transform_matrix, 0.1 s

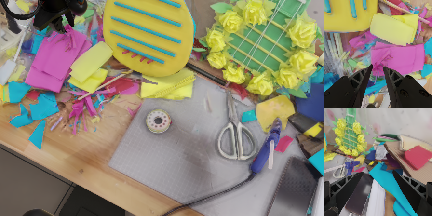R 358 -303 163, 77 21 -60, 28 -96 2, 82. L 448 403 65, -1 0 -100, -100 2 1, 31. Camera 114 -21 811, 31 16 -94, 45 -89 0
right matrix: 0.574 0.275 0.771 0.358 0.179 -0.961 0.210 -0.303 0.799 0.018 -0.601 0.163; gripper: 0.082
left matrix: -0.023 -1.000 -0.005 0.448 -1.000 0.023 0.001 0.403 -0.001 0.005 -1.000 0.065; gripper: 0.031

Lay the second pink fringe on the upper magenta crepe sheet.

left matrix: -0.020 -1.000 -0.002 0.449 -1.000 0.020 0.005 0.405 -0.005 0.002 -1.000 0.087; gripper: 0.036
